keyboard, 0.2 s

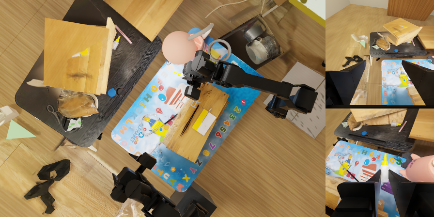R 85 1361 178, -61 79 5, 27 14 95, 13. L -142 1203 -154, -59 64 49, 63 -2 78, 86. Camera 1485, 0 100 4, 100 0 0

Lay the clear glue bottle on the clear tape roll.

R> d72 f6 w36 i3 e5 l4 x5
